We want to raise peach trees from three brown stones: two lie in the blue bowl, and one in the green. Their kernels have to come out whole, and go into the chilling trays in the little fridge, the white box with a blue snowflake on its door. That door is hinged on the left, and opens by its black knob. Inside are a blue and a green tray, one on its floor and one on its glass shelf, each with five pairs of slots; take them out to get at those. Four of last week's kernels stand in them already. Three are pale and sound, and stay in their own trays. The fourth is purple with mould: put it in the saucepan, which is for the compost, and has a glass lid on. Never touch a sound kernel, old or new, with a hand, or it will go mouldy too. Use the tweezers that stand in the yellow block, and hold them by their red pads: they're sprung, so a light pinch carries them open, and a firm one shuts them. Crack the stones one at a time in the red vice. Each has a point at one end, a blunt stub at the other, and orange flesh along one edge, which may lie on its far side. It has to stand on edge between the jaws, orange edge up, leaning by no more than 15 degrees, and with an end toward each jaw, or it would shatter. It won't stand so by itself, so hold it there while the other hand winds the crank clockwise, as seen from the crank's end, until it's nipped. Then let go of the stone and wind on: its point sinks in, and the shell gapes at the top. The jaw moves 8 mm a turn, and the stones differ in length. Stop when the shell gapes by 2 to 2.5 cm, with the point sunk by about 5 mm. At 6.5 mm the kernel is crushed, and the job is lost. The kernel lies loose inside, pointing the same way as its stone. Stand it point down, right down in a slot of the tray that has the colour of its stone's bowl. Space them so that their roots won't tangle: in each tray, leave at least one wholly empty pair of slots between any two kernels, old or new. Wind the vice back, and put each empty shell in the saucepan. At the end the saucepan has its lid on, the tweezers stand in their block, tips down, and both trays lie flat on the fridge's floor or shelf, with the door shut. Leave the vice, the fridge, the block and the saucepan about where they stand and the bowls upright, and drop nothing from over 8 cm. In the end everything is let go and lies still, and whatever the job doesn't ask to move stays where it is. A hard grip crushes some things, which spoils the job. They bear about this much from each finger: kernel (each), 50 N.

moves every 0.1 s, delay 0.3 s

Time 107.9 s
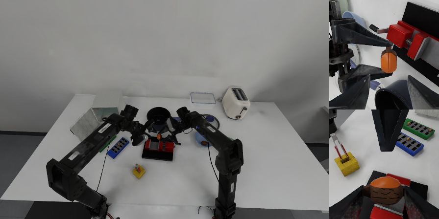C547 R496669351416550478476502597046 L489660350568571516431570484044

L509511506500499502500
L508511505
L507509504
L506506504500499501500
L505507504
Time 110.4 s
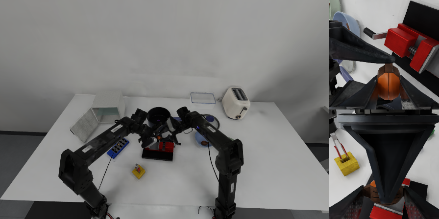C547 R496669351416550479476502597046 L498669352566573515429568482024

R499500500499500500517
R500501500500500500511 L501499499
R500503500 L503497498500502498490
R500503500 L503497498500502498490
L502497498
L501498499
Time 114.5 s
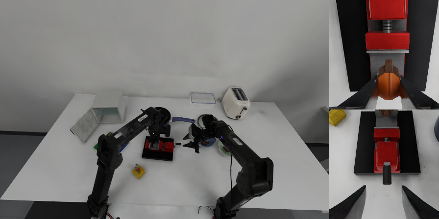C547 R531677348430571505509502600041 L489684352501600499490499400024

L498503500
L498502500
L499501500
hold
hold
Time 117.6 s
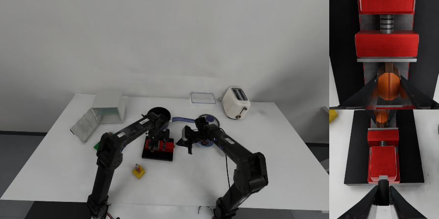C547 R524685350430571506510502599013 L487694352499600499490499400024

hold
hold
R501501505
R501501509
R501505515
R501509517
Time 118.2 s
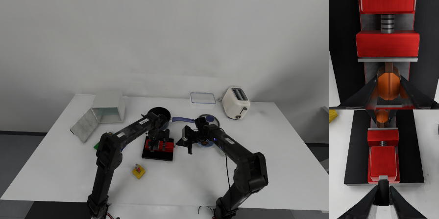C547 R524685350430571506510502599013 L487695353500600500490500401024

R501513515
R501516513
R500519508
R500521504
R500521498
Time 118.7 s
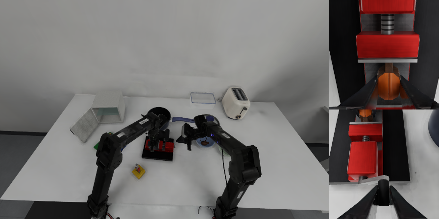C547 R525690358430572506511502599013 L487695353500600500490500401024

R499521495
R499518489
R498516485
R498510483
R498506482
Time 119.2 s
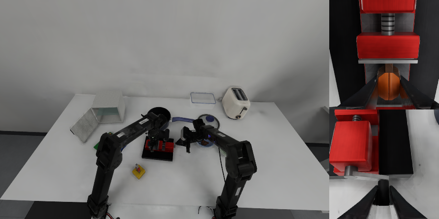C547 R524701356430572505511503599013 L487694353500600500490500401024

R498501480
R498497478
R499491478
R499487480
R499482484
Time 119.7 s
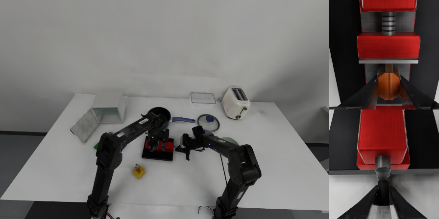C547 R524704347430571506511501599013 L487694353499600500490499400024

R499479488
R500476494 L502500500
R500474498 L502500500
R500474505 L502500500
R501475510 L503500500
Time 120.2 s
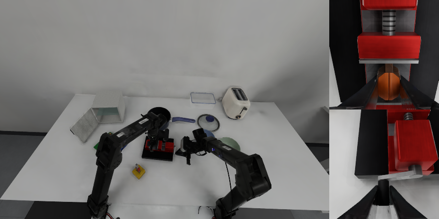C547 R523696340431572505510503599013 L487694353499600500490500400024

R501478517 L503500500
R501482521 L503500500
R501489521 L503500500
R501494520504500501490 L504500500
R501497516503500501490 L504500500
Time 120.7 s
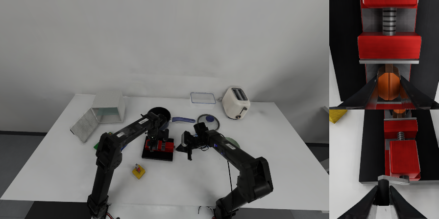C547 R523686344431572504511505599013 L486694353498600500490500400024

R501499513 L503500499
R500500510 L503500499
R500501508 L504500500
R500502507 L503500500
R500502507 L503500500
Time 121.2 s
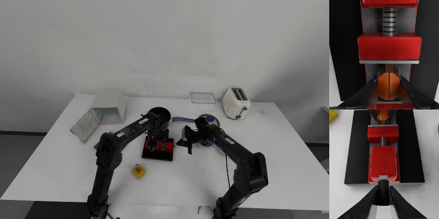C547 R524685350430571506511502599013 L486694353498600500490500400024

R500501504 L503500500
L503500500
L503500500
L503500499
L503500499
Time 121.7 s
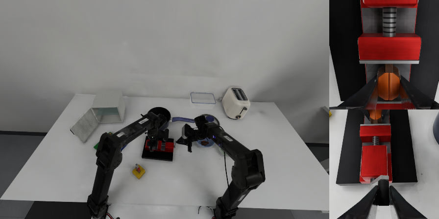C547 R524686353430571506511502599013 L486694353498600500490500400024

L503500500
L503500500
L503500500
L503500500
L503500500
L503500500
L503500499
L503500500
L503500500499501499536
L503500500499501499536
L493499499500500503524
L486498499500499505506
L487498499500500505500
L491498499500500504500
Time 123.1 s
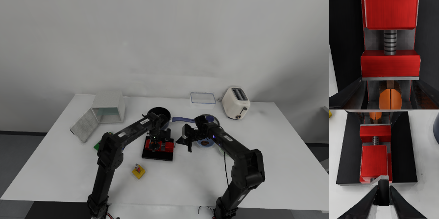C547 R524686353430571506511502599013 L491695353504600499489499401058

L494499500
R500501502 L498499500
R500501503
R500502505 L499485500
R500503506 L500472500
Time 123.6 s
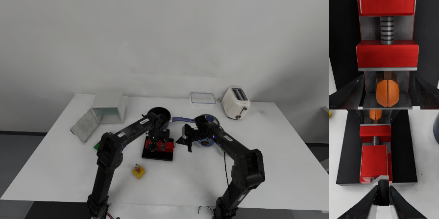C547 R524686353430571506511502599013 L488695353500600499489499401058

R500505507 L497470494500496500482
R500505507 L493474488499492501482
R500506507 L489481480499486501490
R500507507 L486486476499482500500
R500508507 L486489474499479500500
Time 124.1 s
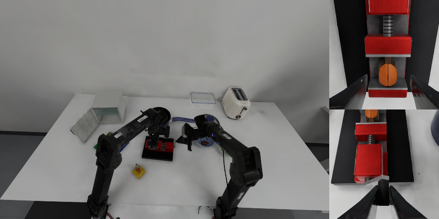C547 R524687355430571505510503599013 L487684351500600500493500400042

R501508506 L487490474499478500500
R501508505 L488490473500478500500
R500509505 L488490474500479500500
R500509504 L487490474500479500500
R500509503 L486489474500478500500
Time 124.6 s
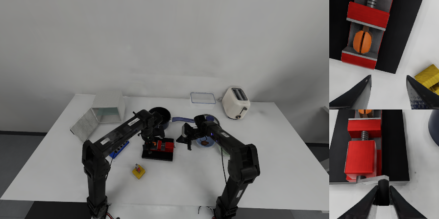C547 R525690358430571505510503599013 L479677340500600499524500403041

R500510503 L487490474499478500500
R500511502 L488492474499478501500
R500511501 L489495472499478501500
R500510501 L490496471500479501500
R500507501 L494498482500486500500
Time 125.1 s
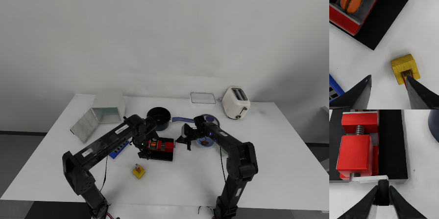C547 R525693359430571506510503599013 L472672327500600499554500416041

R500507500 L496500485500487500500
R501507500 L496501483500487500500
R501507500 L497500483501487500500
R500506500 L498500488501491500500
R500508498 L499501495500495501500
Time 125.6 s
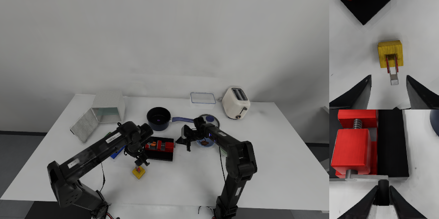C547 R525696359429571506510502599013 L469671317500600499573499431041

R501510498
R501511497
R501511496
R501508497
R501508496
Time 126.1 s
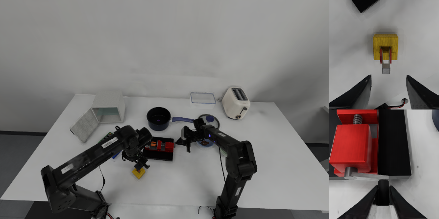C547 R525698358429570506510502599013 L468671314500600499578499437041

R502509495
R502507497
R502506497
R502506496
R502506497499501498490
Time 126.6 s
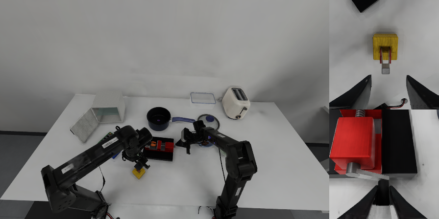C547 R524700357429570506510501599013 L468671314500600499578500437041

R502505497498501498490
R502505497498501497490
R502505497498501497490
R502505497498501497490
R503505498498501498490
R503505498498501498490
R502504498498501498490
R502503499
R502503499
R502503499
R502502500
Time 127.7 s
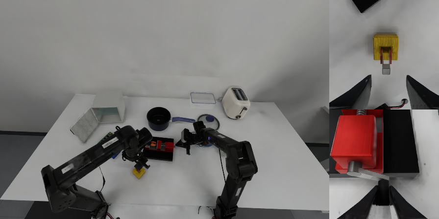C547 R524701356429570507510501599013 L468671314499600499578500437041

R502502500
R502502500
R502501500
R502501501
R501501500
R501502499 L499514500
R501503498 L498528501
R501502499 L499520501
R501502499 L500517503
R500501498 L499519502501502499500
